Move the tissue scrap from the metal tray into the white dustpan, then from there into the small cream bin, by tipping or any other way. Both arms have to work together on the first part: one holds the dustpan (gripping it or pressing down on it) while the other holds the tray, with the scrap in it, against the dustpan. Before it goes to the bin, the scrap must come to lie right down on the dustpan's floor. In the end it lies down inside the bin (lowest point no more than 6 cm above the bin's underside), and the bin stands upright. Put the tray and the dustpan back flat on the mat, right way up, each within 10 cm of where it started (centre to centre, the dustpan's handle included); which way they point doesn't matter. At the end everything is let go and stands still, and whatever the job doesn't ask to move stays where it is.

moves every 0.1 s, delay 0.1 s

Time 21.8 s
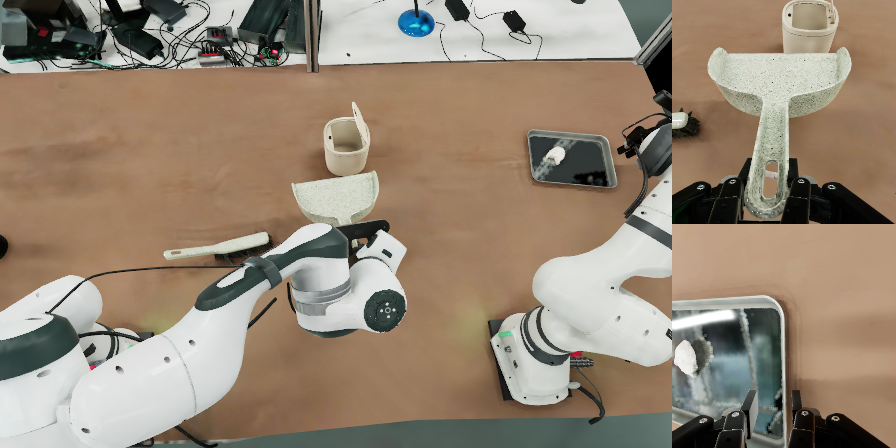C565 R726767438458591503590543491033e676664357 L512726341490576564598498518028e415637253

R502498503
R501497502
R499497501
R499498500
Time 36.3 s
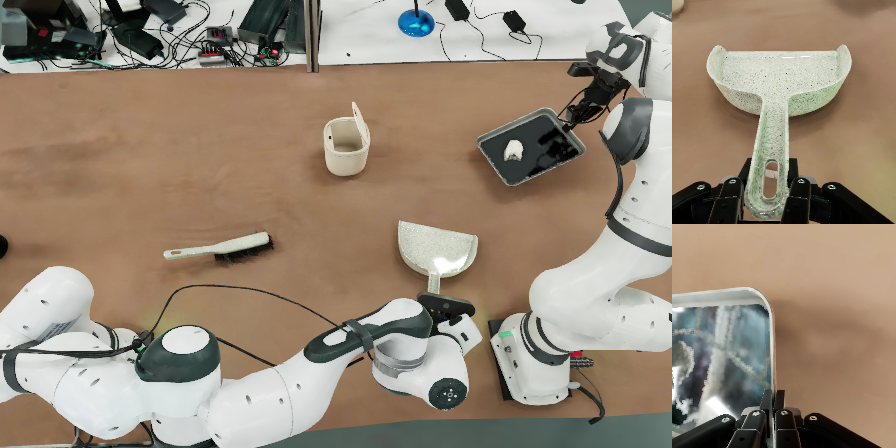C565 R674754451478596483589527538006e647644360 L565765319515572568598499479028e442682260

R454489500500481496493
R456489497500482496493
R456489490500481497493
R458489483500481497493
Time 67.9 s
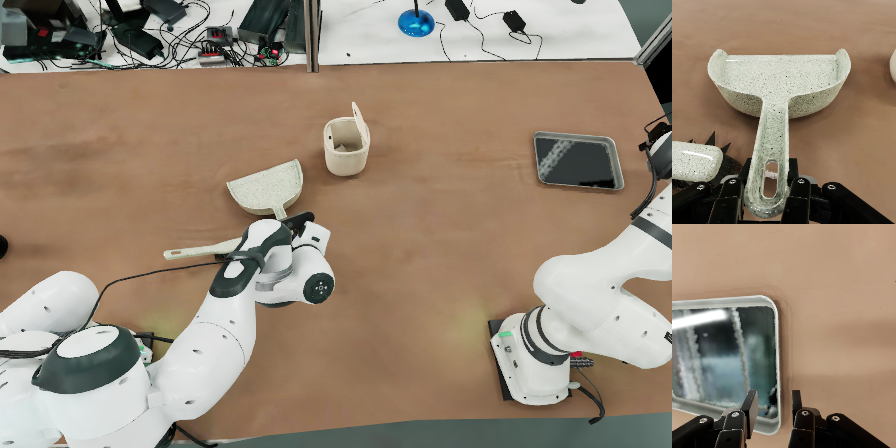C565 R735758435461592503592539491033e679663353 L470766369472567569592499538038e427651253

L498498498499500500528
L497499497499499500516
L496500497
L496500497
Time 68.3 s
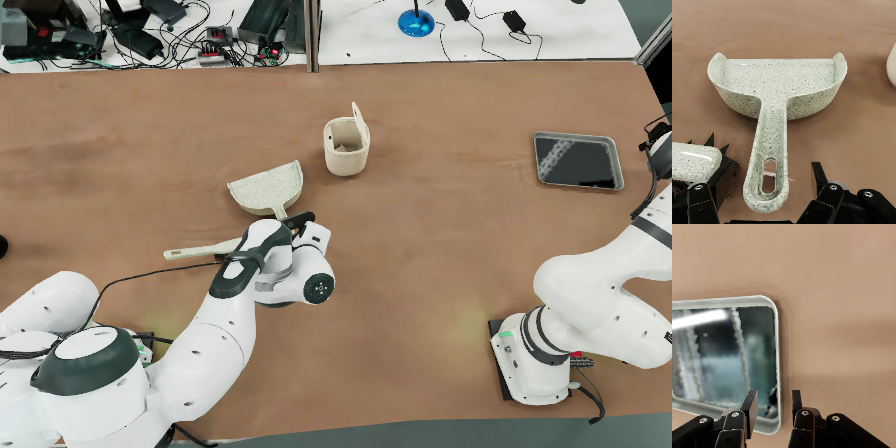C565 R735758435461592503592539491033e679663353 L470765369473567569593499538066e427651253

L496501498
L496501498
L496501498
L498500499
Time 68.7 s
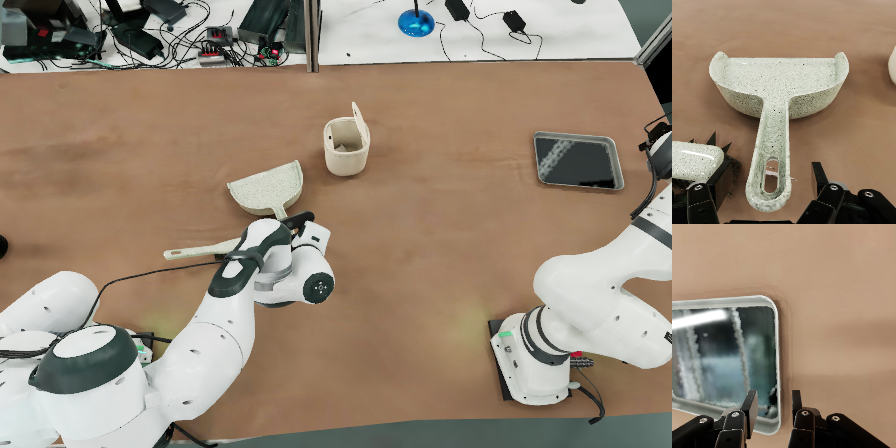C565 R735758435461592503592539491033e679663353 L470765369472567569592499538067e427650253

hold
hold
L502490496
L503481493
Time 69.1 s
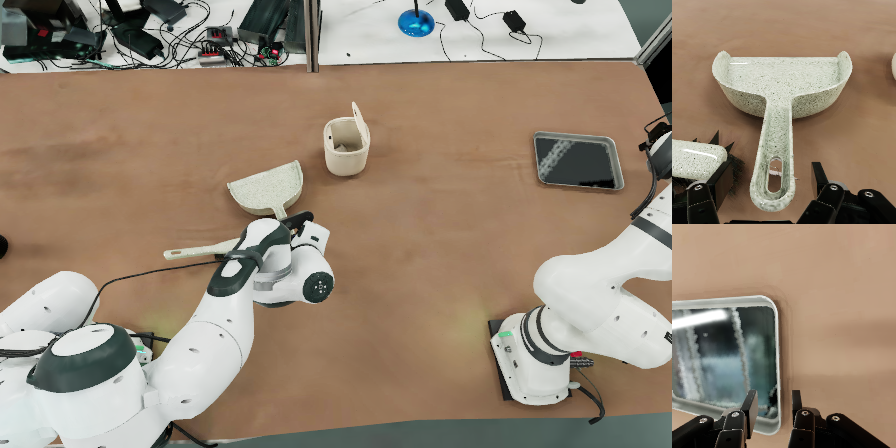C565 R735758435461592503592539491033e679663353 L469765369472568568592499539067e426649253

L506463486
L508449481
L509441477
L508438476
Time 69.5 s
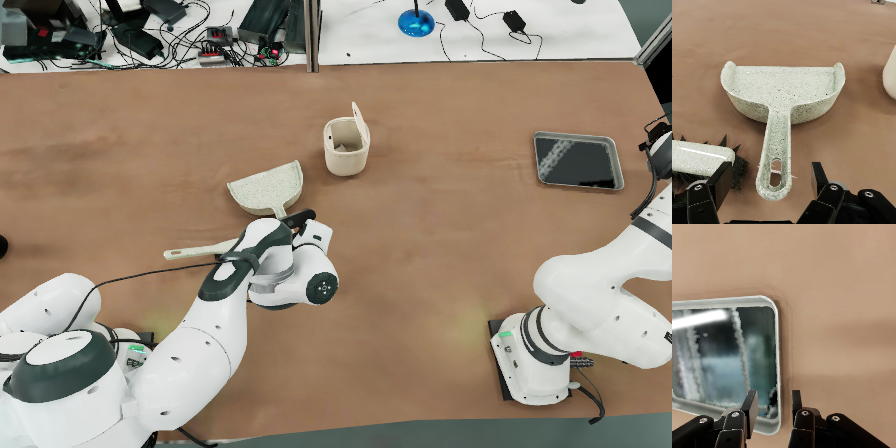C565 R735758435461592503592539491033e679663353 L471755365471567568592499540067e421645250

L504457485
L501475494
L499491503501502502500
L499496508502502502500
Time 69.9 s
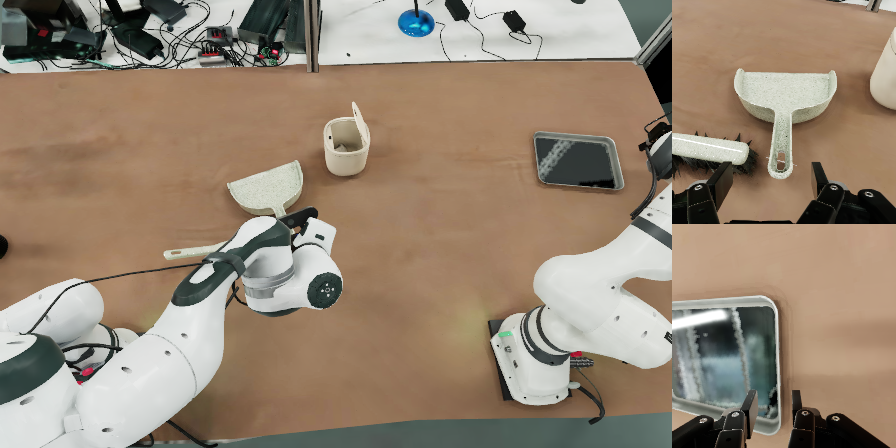C565 R735758435461592503592539491033e679663353 L473743358472570566591498540067e412638248

L500496509503502502500
L502495509504503502500
L503495508503502501500
L504497506
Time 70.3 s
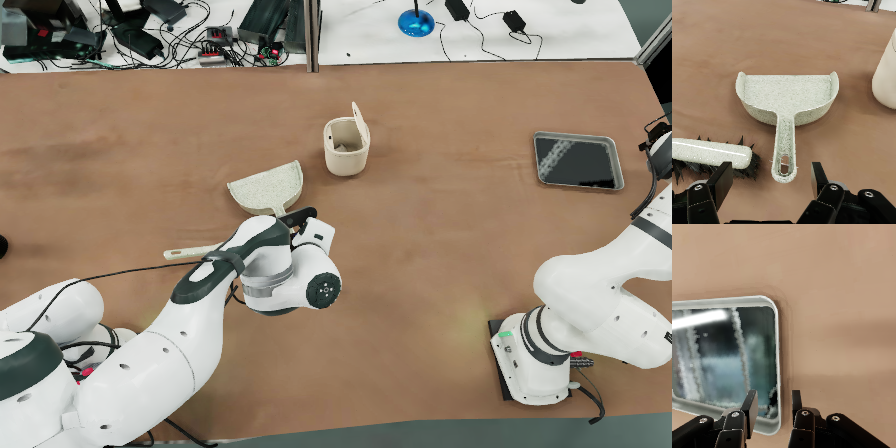C565 R735758435461592503592539491033e679663353 L472743359471569567592500539067e412637248

L504498504
L505498502
L505499501
L504499500
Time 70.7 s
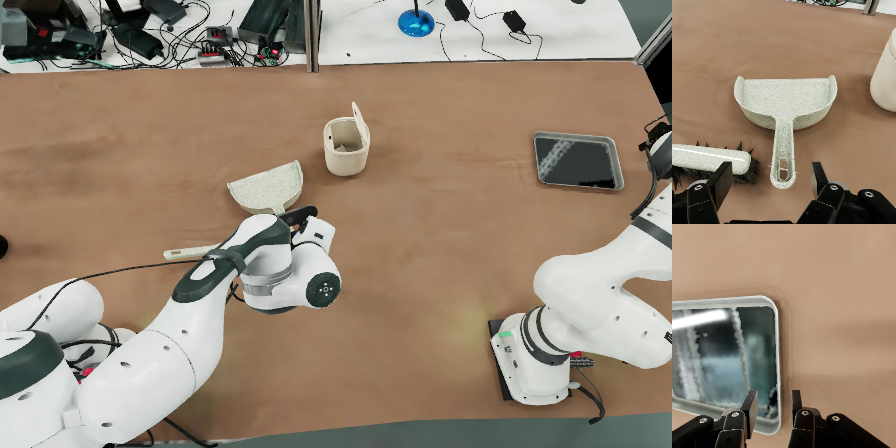C565 R735758435461592503592539491033e679663353 L472742360472568568592501538067e412637248

L503499500
hold
hold
hold
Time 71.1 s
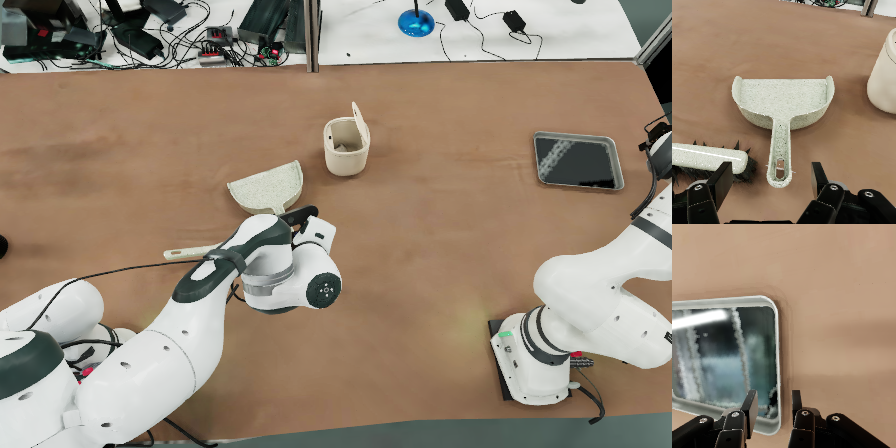C565 R735758435461592503592539491033e679663353 L473742360472568568592499538067e412637248

hold
hold
hold
hold
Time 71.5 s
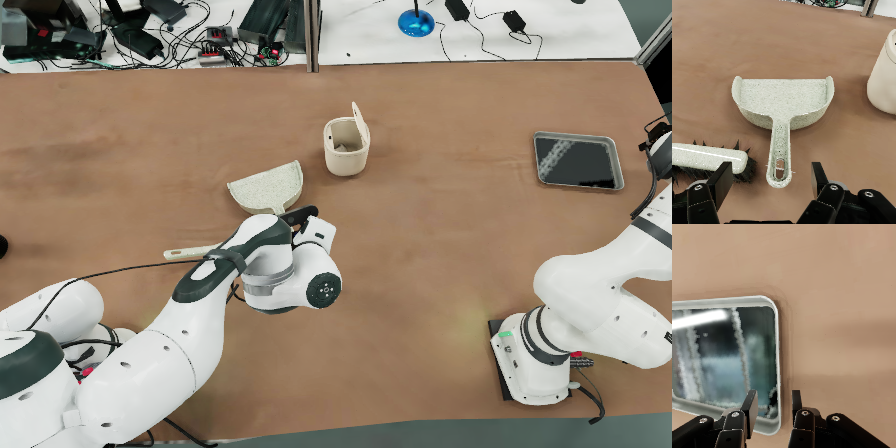C565 R735758435461592503592539491033e679663353 L473742360472568568592499538067e412637248

hold
hold
hold
hold
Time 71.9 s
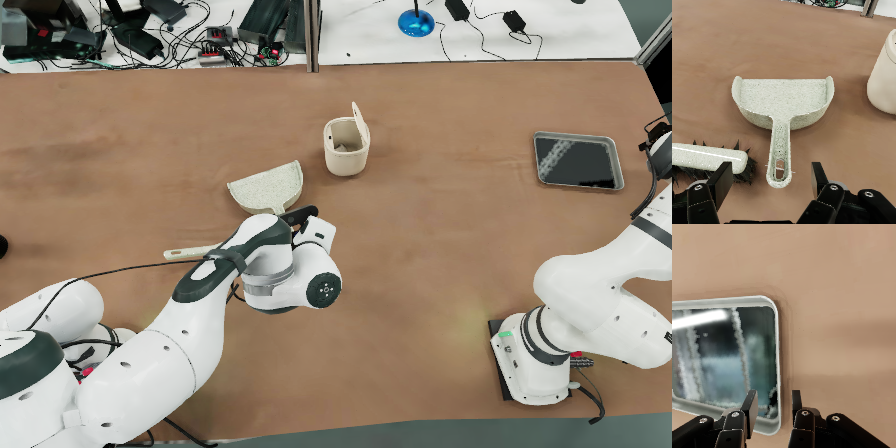C565 R735758435461592503592539491033e679663353 L473742360472568568592499538067e412637248

hold
hold
hold
hold
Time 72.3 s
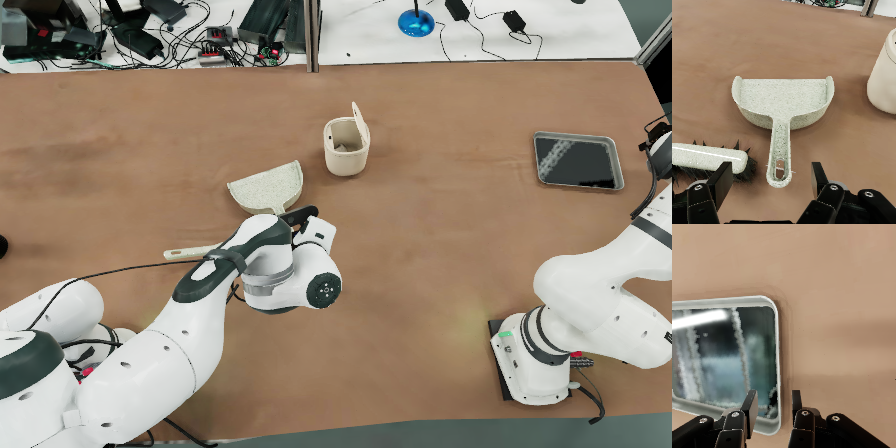C565 R735758435461592503592539491033e679663353 L473742360472568568592499538067e412637248

done
